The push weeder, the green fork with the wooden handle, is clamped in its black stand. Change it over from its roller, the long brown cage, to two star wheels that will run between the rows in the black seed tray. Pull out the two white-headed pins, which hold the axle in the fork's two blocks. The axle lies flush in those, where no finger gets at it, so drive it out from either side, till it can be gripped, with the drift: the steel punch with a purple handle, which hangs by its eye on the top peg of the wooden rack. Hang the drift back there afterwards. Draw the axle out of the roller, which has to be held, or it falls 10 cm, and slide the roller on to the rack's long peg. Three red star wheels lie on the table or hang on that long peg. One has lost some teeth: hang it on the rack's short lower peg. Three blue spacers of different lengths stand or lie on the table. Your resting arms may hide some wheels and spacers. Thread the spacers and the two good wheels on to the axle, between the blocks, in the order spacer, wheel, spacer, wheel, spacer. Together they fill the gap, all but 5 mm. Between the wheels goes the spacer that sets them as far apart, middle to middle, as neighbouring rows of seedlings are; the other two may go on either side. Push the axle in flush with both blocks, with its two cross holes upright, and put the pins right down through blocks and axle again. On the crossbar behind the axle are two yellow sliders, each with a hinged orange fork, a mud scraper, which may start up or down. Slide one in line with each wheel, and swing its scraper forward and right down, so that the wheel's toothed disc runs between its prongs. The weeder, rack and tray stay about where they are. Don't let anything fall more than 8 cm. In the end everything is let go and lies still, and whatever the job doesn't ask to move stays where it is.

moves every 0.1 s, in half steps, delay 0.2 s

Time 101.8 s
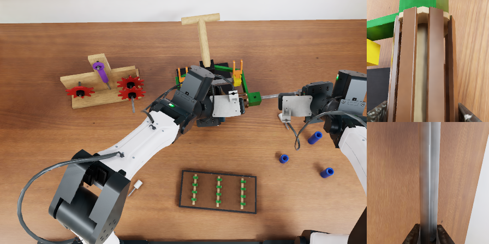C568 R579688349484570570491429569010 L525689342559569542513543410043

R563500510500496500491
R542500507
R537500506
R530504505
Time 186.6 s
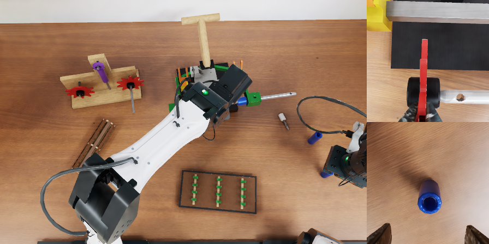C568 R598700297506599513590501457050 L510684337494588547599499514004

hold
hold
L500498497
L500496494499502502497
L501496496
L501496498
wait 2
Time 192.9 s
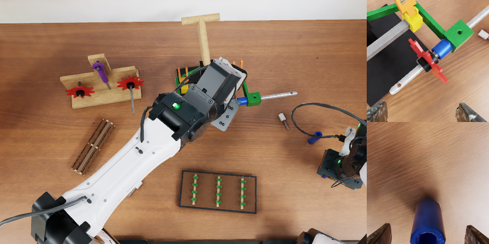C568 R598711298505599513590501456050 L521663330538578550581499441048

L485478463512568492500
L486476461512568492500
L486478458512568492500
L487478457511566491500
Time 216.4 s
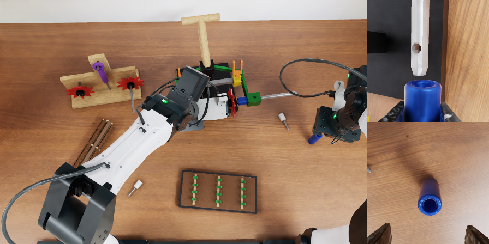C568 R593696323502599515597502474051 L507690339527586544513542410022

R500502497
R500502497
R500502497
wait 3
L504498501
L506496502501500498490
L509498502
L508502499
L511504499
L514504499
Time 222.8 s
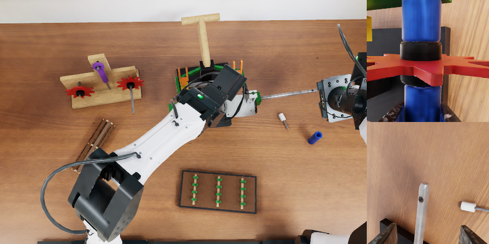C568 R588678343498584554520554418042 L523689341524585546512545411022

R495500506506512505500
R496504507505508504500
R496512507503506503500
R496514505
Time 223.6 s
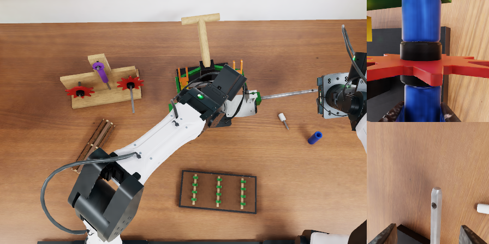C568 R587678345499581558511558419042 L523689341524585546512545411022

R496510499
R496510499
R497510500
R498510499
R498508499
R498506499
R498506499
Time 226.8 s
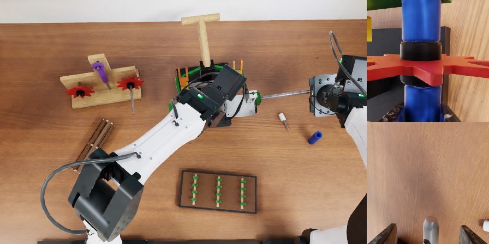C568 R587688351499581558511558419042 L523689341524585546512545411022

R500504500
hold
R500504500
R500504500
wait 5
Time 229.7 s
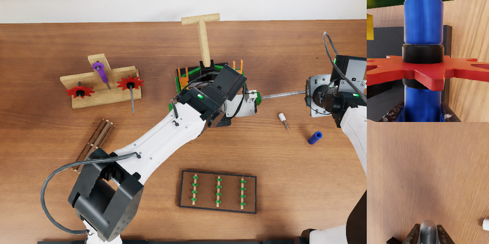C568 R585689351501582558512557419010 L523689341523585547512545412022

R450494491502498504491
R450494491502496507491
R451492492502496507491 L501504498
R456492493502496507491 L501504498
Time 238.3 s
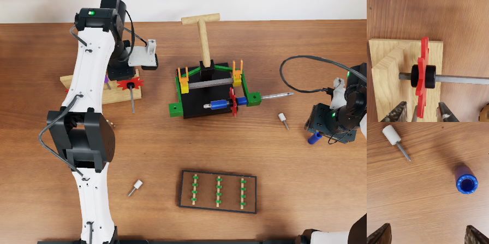C568 R585689322491598518595514472050 L458688363505599509516508402020

R559538499488500474500 L487500499
R558536495488500477500 L486496501
R555538495488502477500 L487492499
R555540498488504477500 L486488501
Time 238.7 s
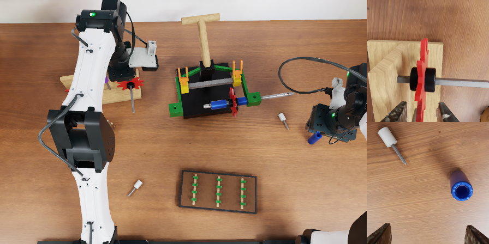C568 R586690323493598518596512476050 L458690363505599509516508402020

R555540495487504478500 L486488501
R553534493487504478500 L486488501
R553528493490504478500 L486488501
R554526496490504478500 L486488501
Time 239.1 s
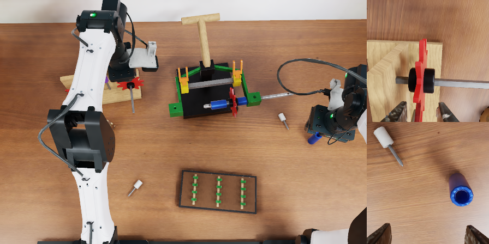C568 R586693323493598518596511476050 L458690363505599508516507402020

R553524493490504478500 L486488501
R553524493490506478500 L486488501
R553524493490506478500 L489488501
R553522493490506478500 L493488499
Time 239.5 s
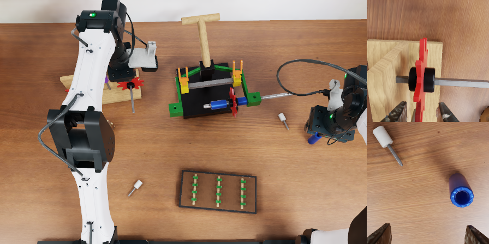C568 R586693323493598518597511477050 L457690363505599508516507402020

R553522493490506478500 L497488500
R555522495490506478500 L498490499
R555522495490506478500 L497490500
R555522495490506478500 L498490499
R553522493490506478500 L500488500
R555522495490506478500 L497488500
R546518495491504479500 L499488502
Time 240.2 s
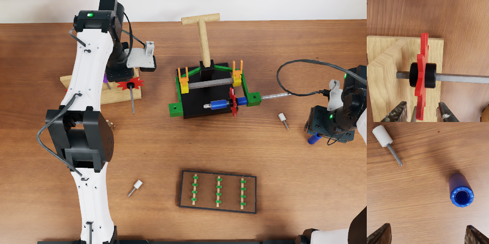C568 R587694323494598517597510476050 L456690363505600508516507402020

R544516496493504481500 L499488502
R541514496492504482500 L499488502
R539514494492504482500 L499488502
R539514494492504482500 L499488502
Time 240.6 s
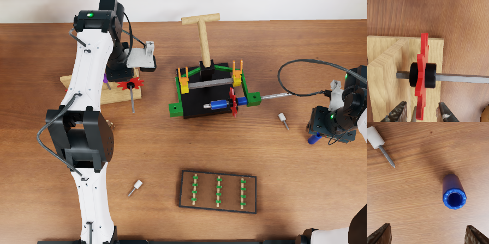C568 R588694323495598517597509476050 L456690363505600508516507402020

R539514494492504482500 L499488502
R541514496492504482500 L499488502
R539514494492504482500 L499488502
R539514494492502482500 L499488502
R539512494493502483500 L499490502
R539512494493504483500 L499490502
R539512494493504483500 L499490502
R539512494493504483500 L499490502
R539512494493504483500 L499490502
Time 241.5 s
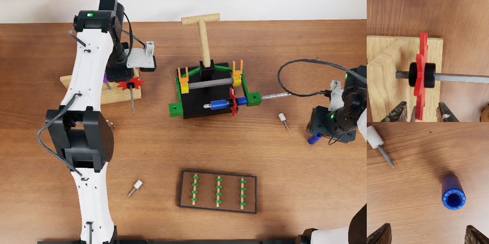C568 R588694323495598517597509476050 L456690363505600508516507402020

R539512494493504483500 L499492502
R538512496493504483500 L499496502
R538512496493504483500 L500506503
R534512495493502483500 L500514503
R532510496495502485500 L500522497
R531508498495502485500 L500524494
R530510497495502485500 L500518494
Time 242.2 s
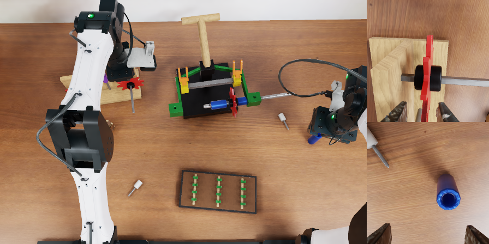C568 R589695323496599516597508475050 L456692364505599510516509402020

R530508497495502485500 L500514494
R528508498495502488500 L501514496
R528508498495502488500 L501514496
R528508498495502488500 L500512494
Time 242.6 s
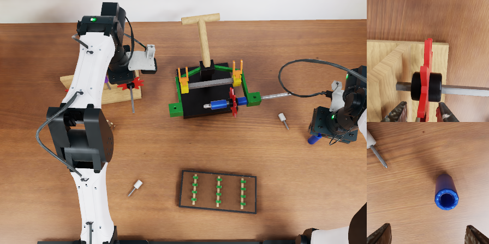C568 R589695323497599516597507475050 L456695365506599510516509402020

R528508498495502488500 L501508496
R528508498495502488500 L500506494
R527508497495502488500 L501502496
R523506498496502489500 L500502494
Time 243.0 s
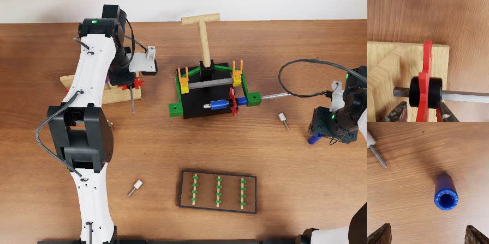C568 R590695323497599515597507475050 L456697365506599510516509402020

R517500502498502490500 L500502494
R514500502499502492500 L500502494
R511500502501502493500 L500502494
R511498502500502494500 L500500494
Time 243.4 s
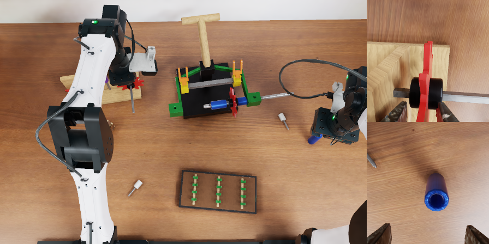C568 R591696322500599513597504475050 L456697365506599509516508402020

R510500501 L501500496
R510500501 L501500496
R510500501 L501500496
R510498501 L501500496
R510498501 L501500496
R507498501 L501500496
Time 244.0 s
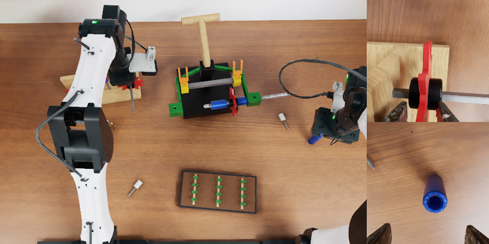C568 R592696322500599514597503475050 L456697365506599509516508402020

R507498501
R507498501
R507498501
R507498501
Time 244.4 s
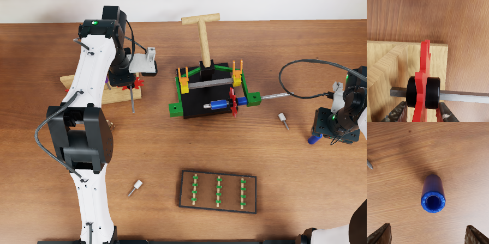C568 R592696322501599513597503475050 L456697364505599509516508402020

R506498502
R504498501
R503496503
R503496503
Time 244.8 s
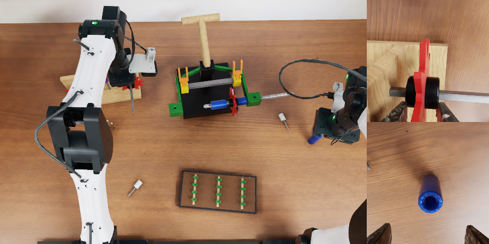C568 R592696322502599513597501475050 L456697364505599509516508402020

R502496501
R500496503
R500496503
R500496503
R500496503
R500496503
R500496503 L500500500500500500493
R500496503 L500500500500500500493
R500496503 L500500500500500500490
L500500500500500500491
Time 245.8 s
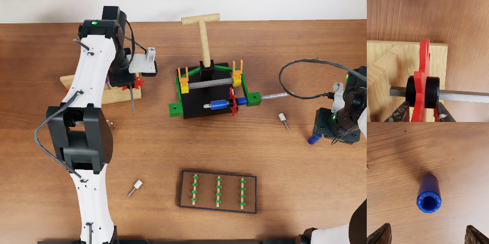C568 R593696322502599513597501474050 L456697364505599509516509402015

L500500500500500500494
hold
hold
hold
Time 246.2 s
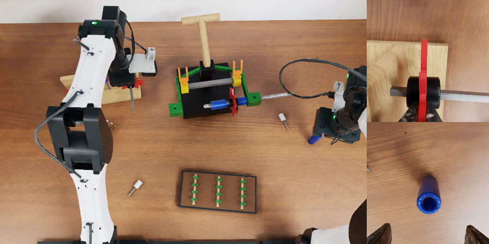C568 R593696322502599513597501474050 L456697364505599510516509402004

R499506502 L498498499
R496514505500498500500 L500498497
R496532507 L502496494
R498550509 L504496490
R496562499 L504496483
R494566489493498502500 L504496477498500499497
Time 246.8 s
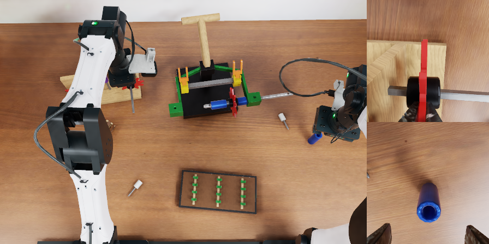C568 R594698326503599517597501474050 L456697363505599509516508402004

R493552486493498502500 L506498468494500498497
R493540486493498502500 L509500465494500498497
R493528486 L510500461493500496497
R493524486 L510500461491500498497
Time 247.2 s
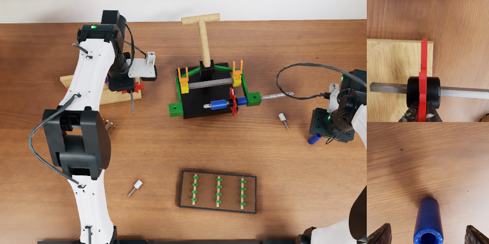C568 R594704326503599516597501474050 L456697358506600507516506401004

R493522486 L510500461491498498497
R493520486 L511500460491498498497
R493520486 L514500454494498498497
R493520486 L514500451
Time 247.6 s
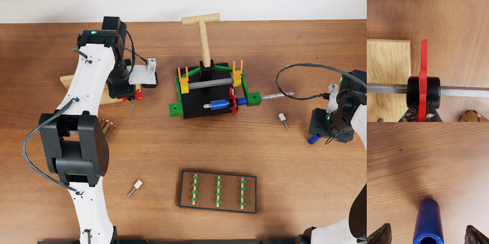C568 R594705326503599515597501474050 L457697353506600504516503401004

R493520486 L515500447
R493520486 L515500447
R495516488 L518498436
R498510493 L519498426
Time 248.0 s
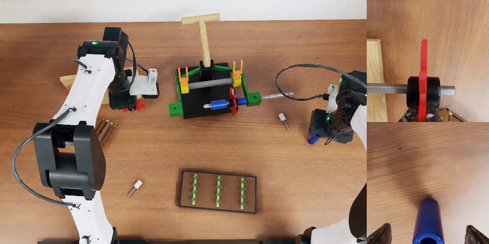C568 R593705325503599515597501474050 L458697344506600502516501401004

R498504499 L517496444
L519482448501488496497
L520470446502478494497
L522466442502474494497
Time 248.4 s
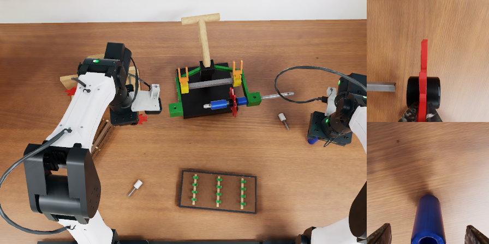C568 R593707324502599513597501474050 L461695333507600503517502401004

L523450459506464490497
L523444470505456488497
L524440478505448486497
L527436484506446484497
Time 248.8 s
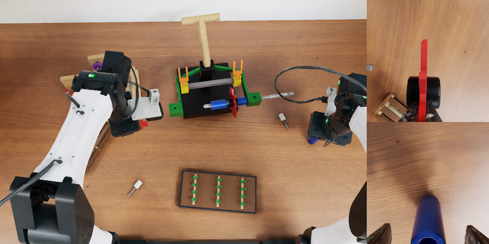C568 R593707324502599513597501474050 L462687325508599510530507405004

L531432492507444482497
L535426499510442482497
L546426505513442482497
L552432508513442482497
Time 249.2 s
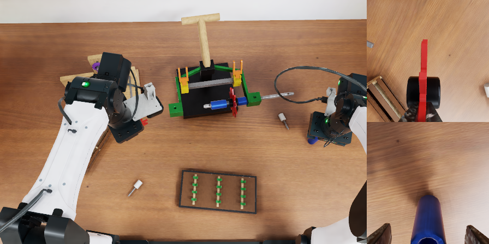C568 R593707324502599513597501475050 L465678321509598515553508416004

L556438509512440484497
L555442510512438486497
L553446512512436486497
L552448513513436488497
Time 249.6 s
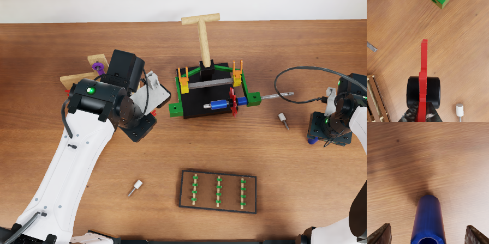C568 R593707324502599513597501475050 L474668320512596525573508432004

L555458519513434488497
L560468523513434488497
L563482531512434489497
L565494538512434489497
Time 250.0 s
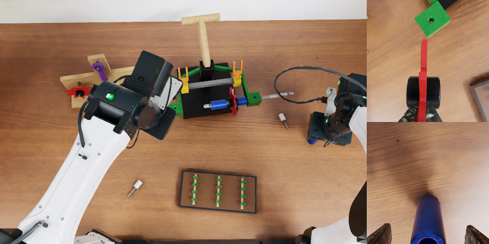C568 R593707324502599513597501475050 L484662319510594534589507455004

L566510549511434491497
L566514555514434491497
L558530564514436491497
L553544567512442492497
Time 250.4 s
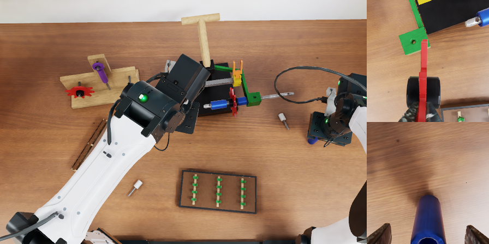C568 R593707324502599513597501475050 L495661322505591540598503482004

L535540554510454495497
L523554541508468499497
L513562530508480499497
L505580518502486504497
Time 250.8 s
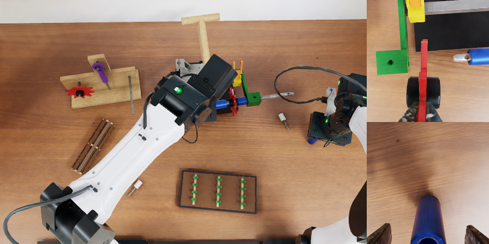C568 R593707324502599513597501475050 L502667329499589545600498506004

L498572506495492509497
L500560506498494509497
L502558507498496509497
L500560506496498510497
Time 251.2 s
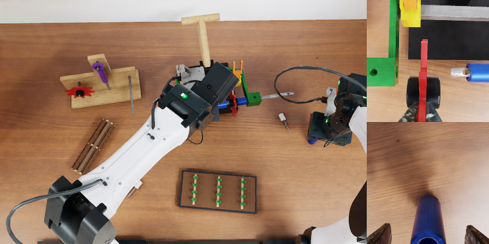C568 R593707324502599513597501475050 L504674332498588548599495513004

L500554506496498510497
L500550506496498510497
L502546507496498510497
L504544511495498509497
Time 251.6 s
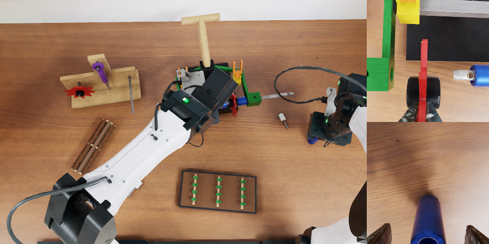C568 R593707324502599513597501475050 L504679332498587549599495513004

L507540514495498509497
L507536517495498509497
L508528518498498509497
L510520519499498507497
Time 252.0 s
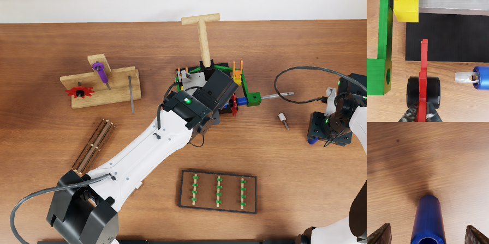C568 R593707324502599513597501475050 L504681333497588548599495514004

L510514519
L510512519
L510508519
L510508519
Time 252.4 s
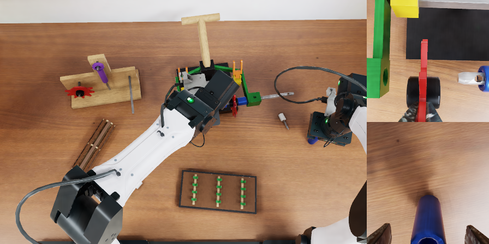C568 R593707324502599513597501475050 L504684333496588547599497514004

L510508519
L510508519
L510508519
L505508512
L503502508
L503498503
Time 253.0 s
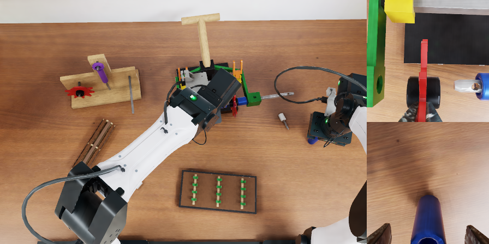C568 R593707324502599513597501475050 L505684334495588547599498514004

L503498503
hold
hold
hold
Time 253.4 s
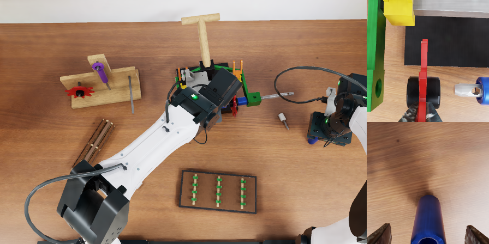C568 R593707324502599513597501475051 L505685335494588547599499515004

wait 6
L507500501
L511500502
L510500501
hold
hold
L497502497
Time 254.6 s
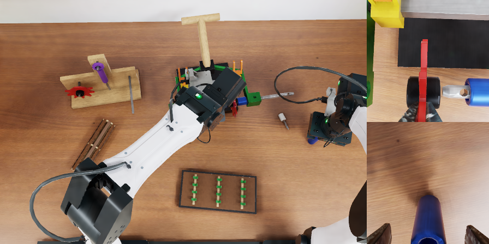C568 R593707324502599513597501475051 L507684336495588548599498514004

L495502496
hold
L497502497
L497502497
L497502497
L497502497
L497502497
hold
L501502498
L503504500
L506504500
L510502501
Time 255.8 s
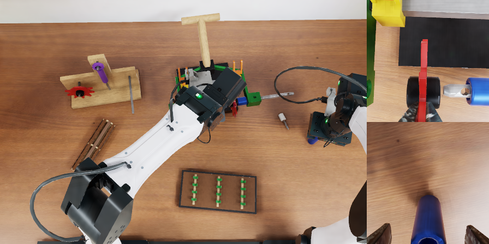C568 R593707324502599513597501475051 L507685335494588548599499515004

L511500502
L513498503
L513498503
L516498503
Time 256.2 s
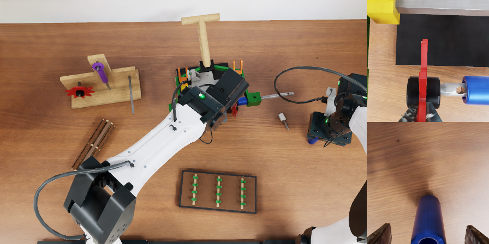C568 R593707324502599513597501475051 L508685335494588547599499514004

L519498503
L520498501
L520498501
L517498502
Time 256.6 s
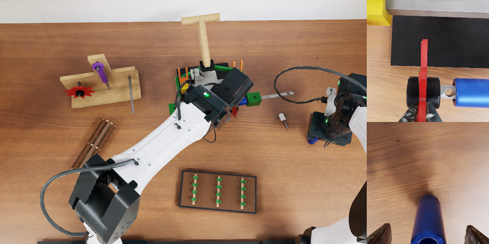C568 R593707324502599513597501475051 L511685336493588547599499515004

L519500503
L517500502
L513500501
L507498501
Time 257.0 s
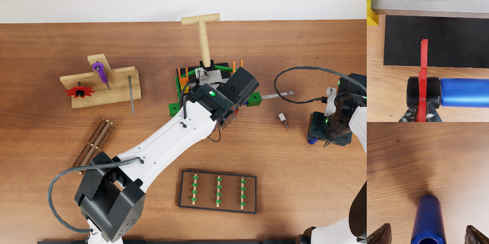C568 R593707324502599513597501475051 L513685336494588548599499515004

L506500500
L506500500
L504500501
L504500501
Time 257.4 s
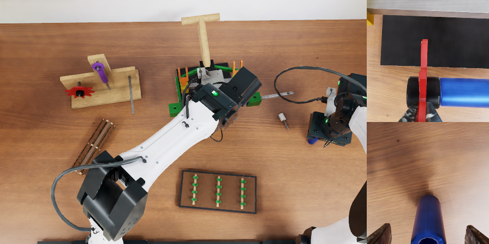C568 R593707324502599513597501475051 L514685336493588548599499515004

L503500500
L504498498
L503500500
L503500500
L503500500
hold
L504500498
R500500500500500500493 L503500500498502499532
R500500500500500500493 L503500500498502499532
R500500500500500500486 L503500500498502499520
R500500500500500500486
R500500500500500500486
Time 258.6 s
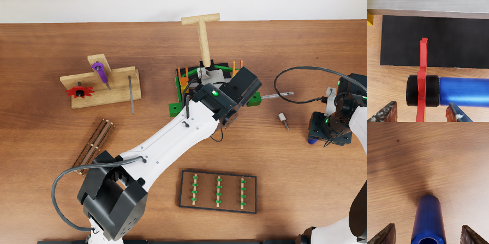C568 R593707324502599513597501475042 L514685336493588548599499515034

R500500500500500500486
R500500500500500500486
R498500499500500500487
R500500500500500500493
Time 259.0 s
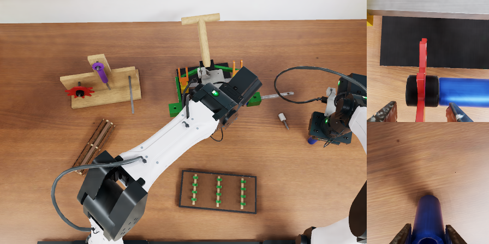C568 R593707324502599513597501475022 L514685336494588548599499515034

R500500500500500500493
R500500500500500500493 L501494496
L502486491
L503470484
